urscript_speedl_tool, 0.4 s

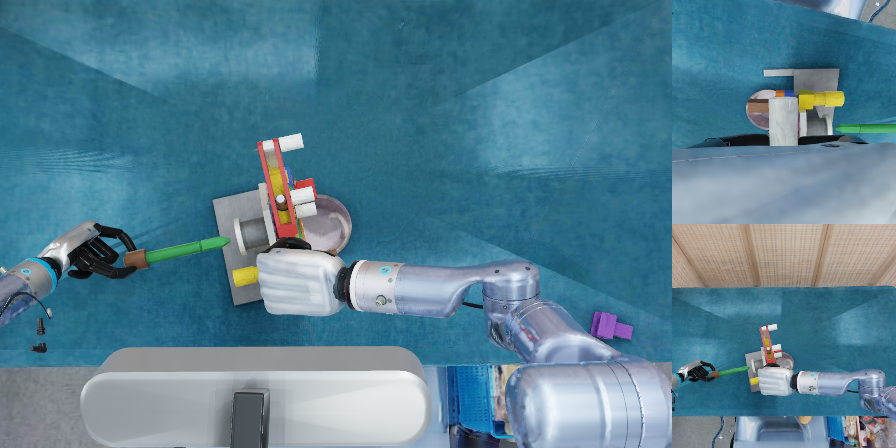R -51 865 78, -1 99 11, -98 1 -21, 21, tips -15 95 112, -33 109 140, -35 76 91, -47 74 74, -61 70 60. L -317 1027 110, 91 42 -8, -20 59 78, 30, tips 8 94 119, 30 115 146, 31 83 91, 43 84 73, 56 79 58. Camera 1152, 0 99 16, 100 0 0

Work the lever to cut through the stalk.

speedl(in_tool([0.004, -0.003, -0.026, -0.03, 0.11, -0.02]), a=5) # right
rq_move(255) # right
set_thumb([0.000, 0.000, 0.000]) # right
set_index([0.000, 0.000, 0.000]) # right
set_middle([0.000, 0.000, 0.000]) # right
set_ring([0.000, 0.000, 0.000]) # right
set_little([0.000, 0.000, 0.000]) # right
speedl(in_tool([0.000, 0.000, 0.000, 0.00, 0.00, 0.00]), a=5) # left
rq_move(255) # left
set_thumb([0.000, 0.000, 0.000]) # left
set_index([0.000, 0.000, 0.000]) # left
set_middle([0.000, 0.000, 0.000]) # left
set_ring([0.000, 0.000, 0.000]) # left
set_little([0.000, 0.000, 0.000]) # left
